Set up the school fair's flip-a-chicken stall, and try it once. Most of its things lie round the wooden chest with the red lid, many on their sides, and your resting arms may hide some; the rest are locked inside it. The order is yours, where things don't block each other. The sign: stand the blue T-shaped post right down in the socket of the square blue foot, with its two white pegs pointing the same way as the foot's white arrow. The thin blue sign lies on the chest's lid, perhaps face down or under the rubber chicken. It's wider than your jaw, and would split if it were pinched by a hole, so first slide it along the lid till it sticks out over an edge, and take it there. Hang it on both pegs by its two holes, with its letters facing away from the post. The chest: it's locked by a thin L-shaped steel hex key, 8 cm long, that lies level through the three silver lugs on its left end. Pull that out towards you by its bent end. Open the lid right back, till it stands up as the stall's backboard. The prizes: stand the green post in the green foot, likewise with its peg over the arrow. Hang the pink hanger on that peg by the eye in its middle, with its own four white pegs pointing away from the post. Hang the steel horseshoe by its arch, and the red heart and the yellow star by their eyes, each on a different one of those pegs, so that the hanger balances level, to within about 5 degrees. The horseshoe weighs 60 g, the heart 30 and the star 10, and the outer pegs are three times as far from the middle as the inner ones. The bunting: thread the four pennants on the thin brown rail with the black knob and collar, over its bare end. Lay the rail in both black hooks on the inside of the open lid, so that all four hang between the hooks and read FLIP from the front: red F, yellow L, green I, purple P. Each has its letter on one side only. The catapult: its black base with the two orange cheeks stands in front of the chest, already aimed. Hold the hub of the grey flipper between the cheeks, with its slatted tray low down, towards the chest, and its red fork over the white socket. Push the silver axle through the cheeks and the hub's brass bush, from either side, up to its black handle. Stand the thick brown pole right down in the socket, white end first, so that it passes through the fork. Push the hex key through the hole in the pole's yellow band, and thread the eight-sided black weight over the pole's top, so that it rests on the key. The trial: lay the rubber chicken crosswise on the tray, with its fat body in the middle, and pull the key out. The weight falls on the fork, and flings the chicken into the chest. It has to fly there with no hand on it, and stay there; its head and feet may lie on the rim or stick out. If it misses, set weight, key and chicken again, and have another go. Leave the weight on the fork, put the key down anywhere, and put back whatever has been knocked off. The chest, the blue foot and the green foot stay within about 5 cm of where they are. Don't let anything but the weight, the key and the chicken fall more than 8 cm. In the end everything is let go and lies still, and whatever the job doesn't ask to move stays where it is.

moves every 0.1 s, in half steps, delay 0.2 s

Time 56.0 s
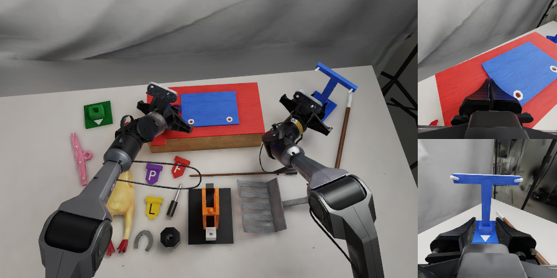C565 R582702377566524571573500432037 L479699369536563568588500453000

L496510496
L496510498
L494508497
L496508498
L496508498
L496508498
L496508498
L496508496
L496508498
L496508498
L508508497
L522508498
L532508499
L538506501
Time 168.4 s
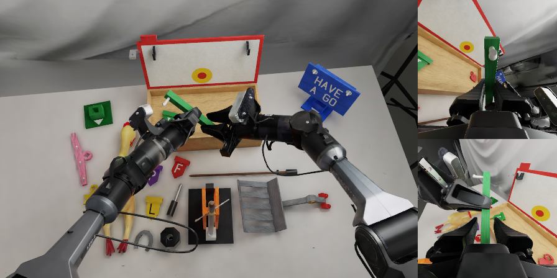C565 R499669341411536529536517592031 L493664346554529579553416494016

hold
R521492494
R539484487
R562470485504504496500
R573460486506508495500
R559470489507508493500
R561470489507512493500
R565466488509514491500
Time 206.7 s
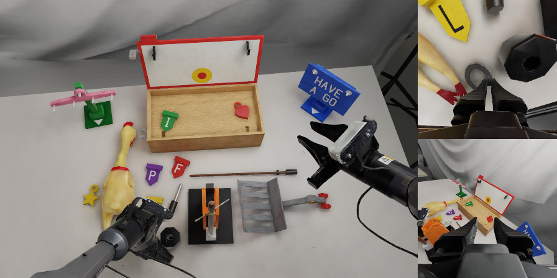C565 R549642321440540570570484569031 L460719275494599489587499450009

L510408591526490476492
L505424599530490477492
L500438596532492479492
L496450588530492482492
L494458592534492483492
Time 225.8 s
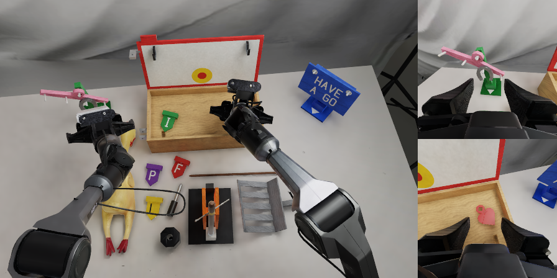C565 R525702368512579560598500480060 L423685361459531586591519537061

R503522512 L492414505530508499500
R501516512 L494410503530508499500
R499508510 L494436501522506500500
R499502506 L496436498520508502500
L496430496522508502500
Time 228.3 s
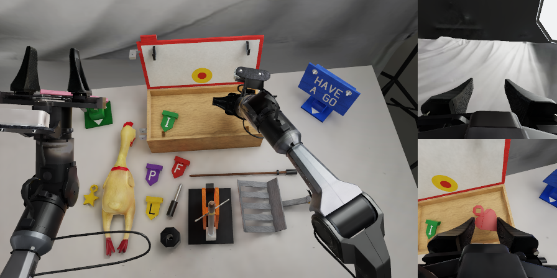C565 R522686362489584553598519491041 L440599336509447584600507494061

R474464458494482520490 L537486461505518510500
R468458449494480524490 L546494456505522512500
R466454447494480524490 L548496454503524512500
R457448442494478528490 L556512455499528516500
R453448436493474530490 L560528457495530516500
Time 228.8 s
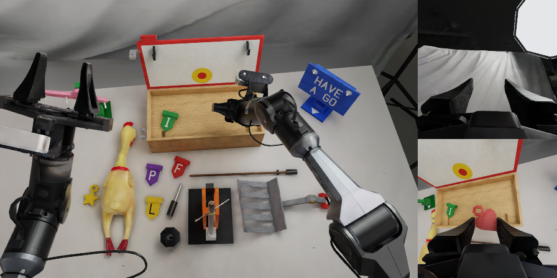C565 R517680353472585544595532500041 L450594326527443578596516479061

R459456440494478526490 L551534466493526513500
R457458438494476528490 L546550476487526513500
R456456434494476528490 L546560478481526512500
R457460436494478526490 L540562483481522510500
R456458434494478528490 L537568487479520510500
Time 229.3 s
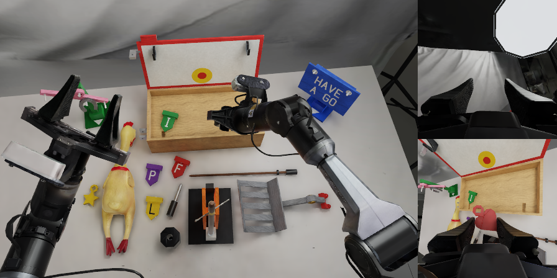C565 R509673342451580535587548511041 L462601317547451573588522458061

R452460428494476528490 L533574489477520508500
R452462430494476528490 L531572489475520508500
R452462428494476528490 L529576490473518506500
R450462423491474529490 L525580490471516506500
R452464424492476527490 L523580492473516506500
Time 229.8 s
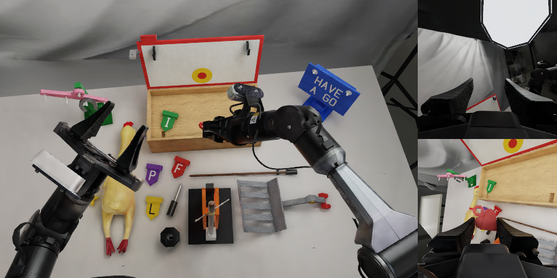C565 R502666331434571525575563518041 L470615314561466572579519442061

R451462421491476529490 L521582490471516506500
R451462419489476531490 L521586488469514505500
R455464422491476529490 L517586491470512503500
R457464422489478531490 L515588489468512503500
R457462422489478533490 L515590489466512503500
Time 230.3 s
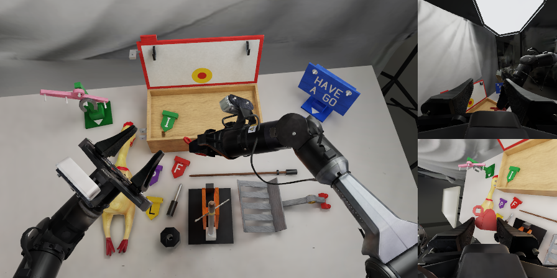C565 R493662319420559512560577522041 L475631310570482569572509431061

R460464428489480531490 L515586487468512503500
R467468439492484525490 L511580489470510503500
R476472452494488520490 L507568489474508502500
R481474460497490516490 L505558490478506502500
R485478465497490514490 L503550494482504502500
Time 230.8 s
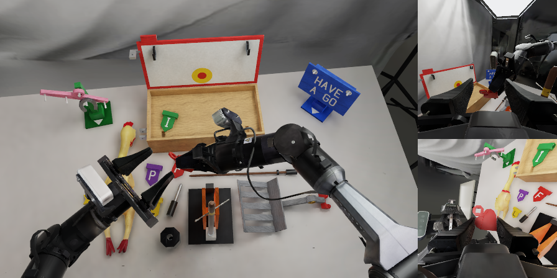C565 R487658310411546503545587521041 L478646306576497565565496424061

R487478467497490512490 L500542496484502501500
R491480469499492510490 L498530500488502501500
R492482473499492508490 L498526502490500501500
R494482475499492506490 L498526502490500501500
R494482477499492506490 L498528500490500501500
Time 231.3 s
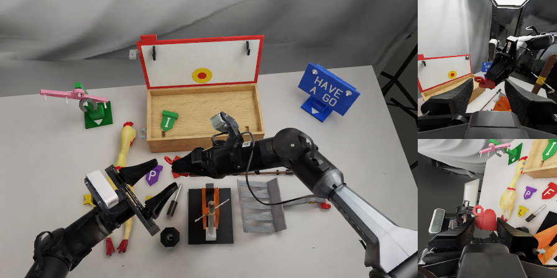C565 R486657308409542501541589520041 L479652304578503563563489423061

R494484479499492506490 L500530500490500501500
R494484479499494506490 L500530500490502501500
R494482479499494506490 L498526502490500501500
R494484479499494506490 L498520504492500501500
R494484479499494506490 L498514504
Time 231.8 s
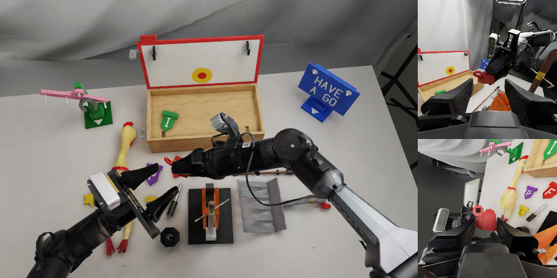C565 R486657308409542500541589520041 L480656303578506562562486423061

R494484479499494506490 L495512506
R496484482499494506490 L495512508
R496484482499494506490 L495512508
R495486484500494504490 L495512508
R495488484500494504490 L495510508
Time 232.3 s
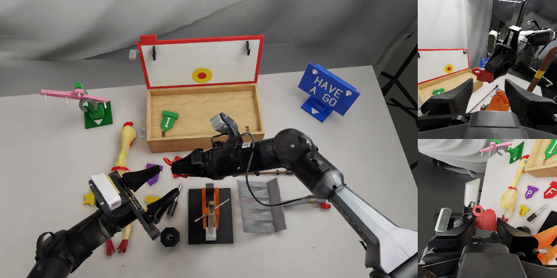C565 R485657307409541500540589520041 L480656302579507561561485423061

R495488484500494504490 L495510508
R497488486502496504490 L495510508
R497488486502496504490 L495510508
R497488486 L495510508
R497490488 L495510506
R497490488 L498506504
R497490488 L498504504
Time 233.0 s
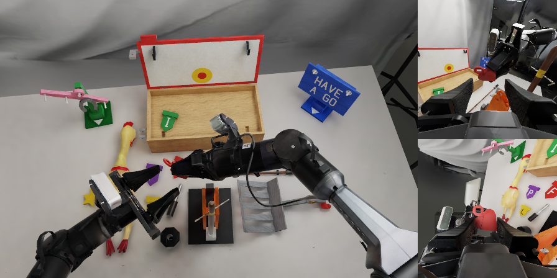C565 R485657307409541499540589521041 L480657303579508561562484423061

R497490490
R497490490
R497490490
R497490490
R497490490
R497492490
R497494490
R499496494
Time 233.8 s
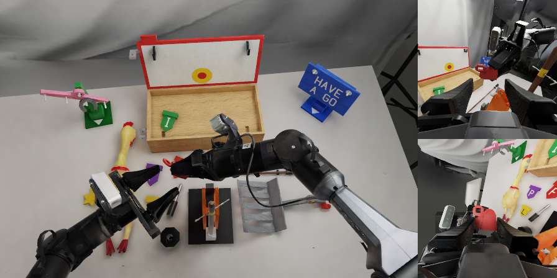C565 R485656306408540499539590521041 L480658303578508561562484423061

R500498496
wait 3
L511498509502502498500
L519498514
L523494518504502498500
L523490518504502496500
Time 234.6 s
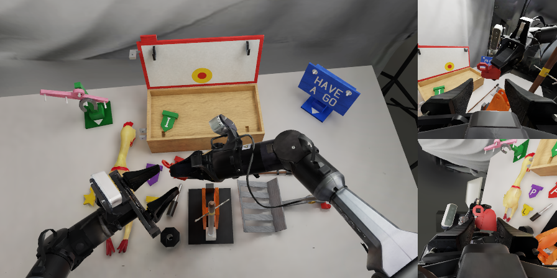C565 R485655306408539498538590521041 L480659304579508561562483423061

L519490516
L517490514
L517490512
L517492514
L517492514
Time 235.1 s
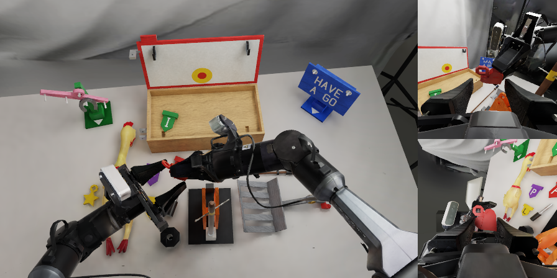C565 R485655305408539498538590521041 L484659307579507560561484422061

L511492509
L508492505
L504492502
L504490502
L504490500
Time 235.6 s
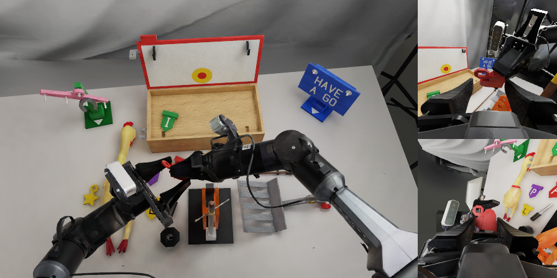C565 R485655305408539498538590521041 L485659308579507561561484422061

L504490500
L504490500
L504490500
L504490500
L504492500
L502494500
L500496500
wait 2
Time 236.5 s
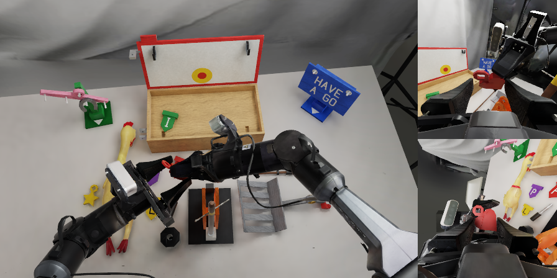C565 R485655305408539498538590521041 L486658308579507561561484422061

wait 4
L500498500502500500460
L500498500502500500460
L500498500502500500460
L500498502500500500460
L498498502500500500460
L498498502500500500460
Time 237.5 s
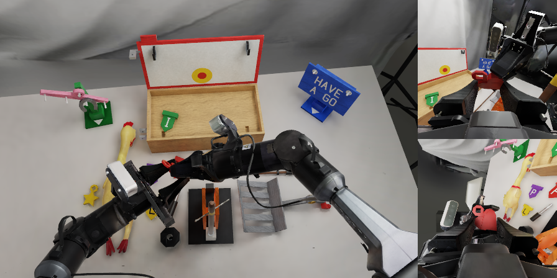C565 R485655306408539498538590521041 L486658308580506560560484422041

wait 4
R500500500498500500517
R498502500498500500517
R498502498498498500514
R500502502 L500504498
L502504496
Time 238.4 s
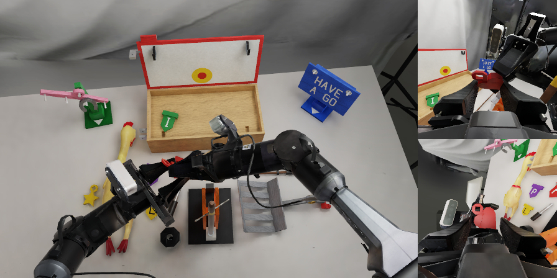C565 R485655305408539497538590521056 L486657309579506560561484422041

R499502506 L502504496
R497502506 L502504496
R519494508502504498500 L502504496
R539486511 L502504496
R563480515504510496500 L500504498
R580478521508514495500
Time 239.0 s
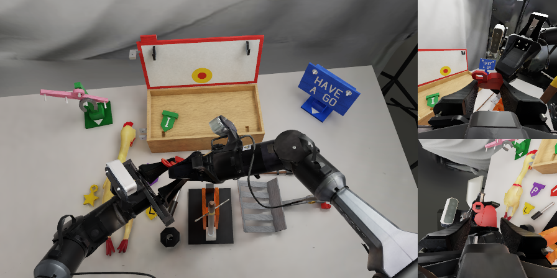C565 R487654305408538497537590521056 L486657309579506560561484422041

R561488517506512495500
R562490521511516491500 L500504498
R570492524513522489500 L500504498
R570492526513524489500 L500504498
R576490531517528489500 L491512515499494506490
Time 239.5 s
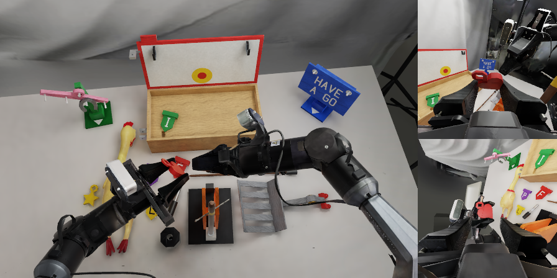C565 R500649307409541507541588524056 L486657309579506560561484422041

R581490533519532490500 L483520533499488512490
R574494530517530489500 L481522536497488514490
R578494529517530489500 L469526554496482520490
R582494525517532487500 L460528565496478524490
R576494523515530489500 L461528561498478524490
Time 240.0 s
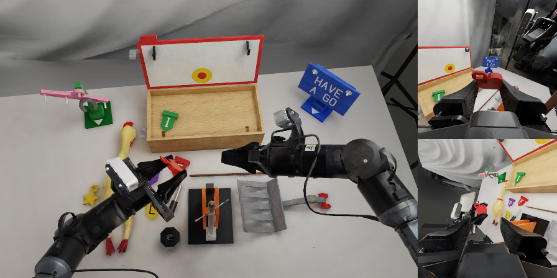C565 R514645310414544525550583526056 L484661313575512565566487426041

R578494521517530487500 L454532562498478526490
R583494519517532487500 L450534564496476528490
R575496519517530489500 L455528558496478524490
R577496517517530489500 L449528558496478526490
R579496513517532487500 L443528559496476526490
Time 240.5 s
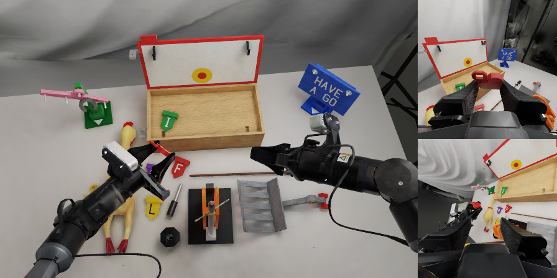C565 R529643311423546544559576525056 L475667325561526575578497438041

R571496512515528489500 L447524552496478524490
R559498511513524491500 L441526551496478526490
R551500510511520493500 L435526553496476528490
R541500512509518493500 L442522547496478524490
R529500513506512495500 L436522545494478524490
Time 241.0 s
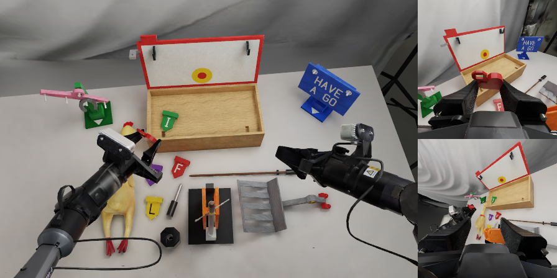C565 R540642310432545558566572522056 L464672335544537582586508450041

R521500514504510496500 L430520546494474526490
R517502514502508496500 L436516539494478522490
R515502513502508496500 L433516536494476524490
R513502513502508498500 L424516538492474525490
R513500513504508498500 L435514531494478522490
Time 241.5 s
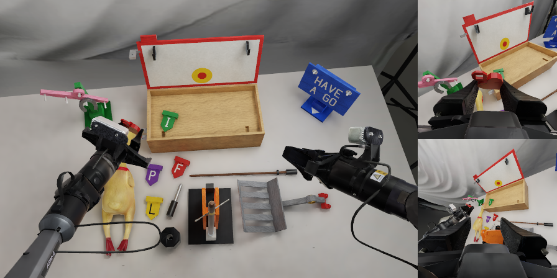C565 R542642310434545560568570522056 L452677343525547585590520462041

R513500513504506498500 L427514528492476523490
R511500511504506498500 L421514527492474525490
R511500511504506498500 L434510524492478521490
R511500511502506498500 L428508520490474521490
R511500511502506498500 L420510519490472525490
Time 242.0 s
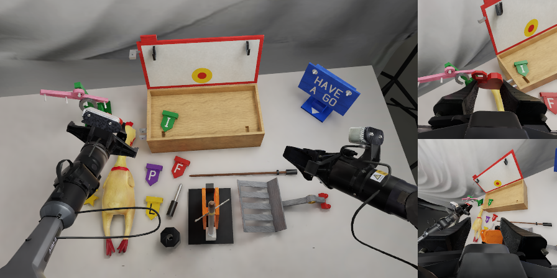C565 R542642310435545561568570521056 L438680349503554584591533476041

R511500511502506498500 L433506514492478521490
R511498511504506498500 L425506512490476521490
R511500511504506498500 L419504511488472523490
R511500513502506498500 L433502508490478521490
R511500513502506498500 L428502500488474521490
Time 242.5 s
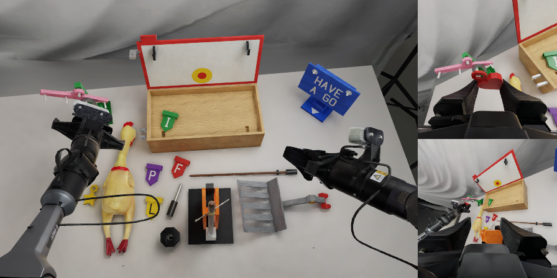C565 R542642310435545561568570521056 L425682352482559579589545487041

R511500513504506498500 L420500497488470523490
R511500513504506498500 L436498498490476519490
R511500513502506498500 L432498494488476519490
R511500513502506498500 L432496492488476521490
R511500513502506498500 L438494493488478519490
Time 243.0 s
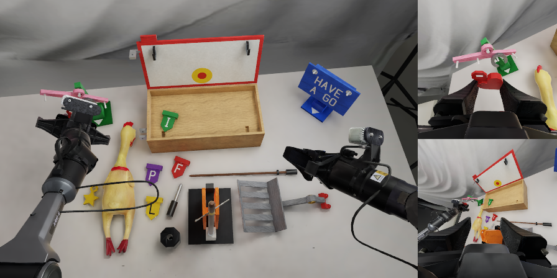C565 R542642310435545561568570522056 L412683351462561569584555498041

R511500513502506498500 L442494493490480517490
R511500513502506498500 L448494498491482513490
R511500513502506498500 L454494498493484511490
R511500513502506498500 L462494501493488511490
R509498511502506498500 L472496498495490508490
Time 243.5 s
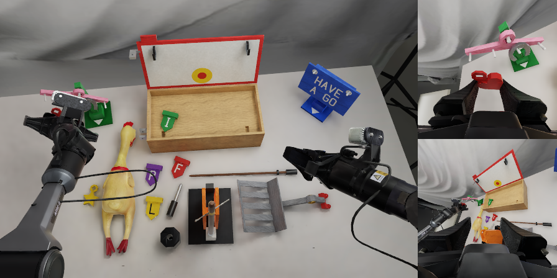C565 R542642310435545561568570522056 L402683351448561560578563504041

R507498509 L480496502498494504490
R505500506 L483496509
R502498504 L483498513
R502498504 L483498513
R502498504 L485498513500496502490
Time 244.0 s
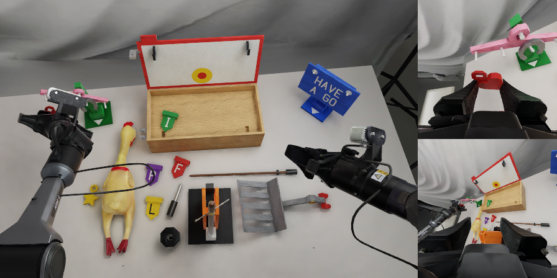C565 R543642311436546562569569520056 L399683352445560558576564505041

R502498504 L489498509
R502498504 L492496503
R502498504 L492496499
R502498504 L492496497
L494496497
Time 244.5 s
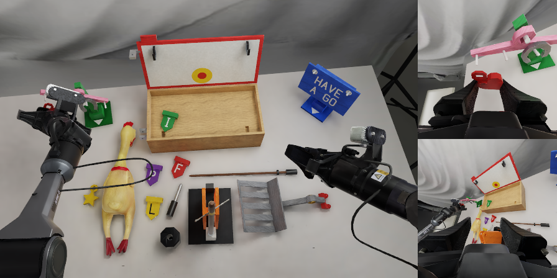C565 R543642311436546562569569520056 L397684354445560557576565505041

L492496497
L492496497
L492496497
L492496497
L492496497
L494496499
hold
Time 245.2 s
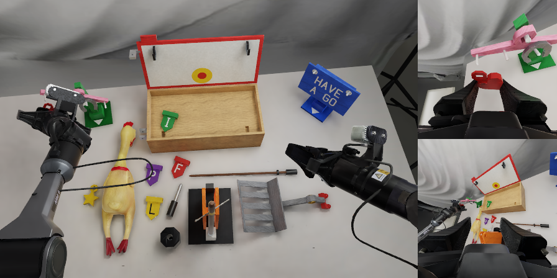C565 R543641312437545563570569521056 L397684354444560557576565506041

hold
hold
hold
L498502504
L495504510
L493506511500500498490
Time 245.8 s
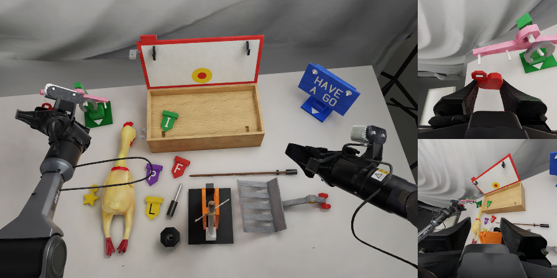C565 R543641312437545563570569520056 L396683354443560557576565506041

L493504507
L498502504
hold
hold
hold
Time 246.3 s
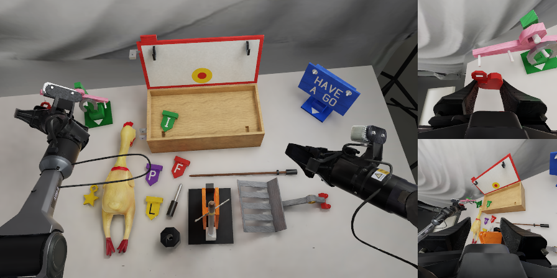C565 R543641312437545563570569520056 L395684355443561556576565507041

L499500506
L497500510
L497502514
L495502514
L495502514
L495502514
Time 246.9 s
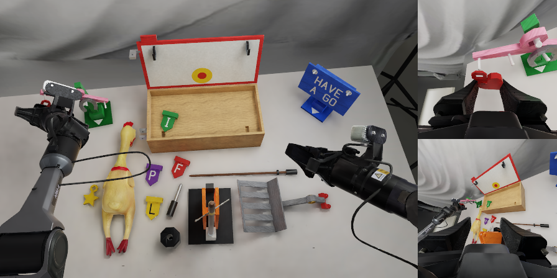C565 R543641312437545563570569520056 L395684357444560556576564507041

L493502513
L493500513
L493500511
L493500511
L493502513
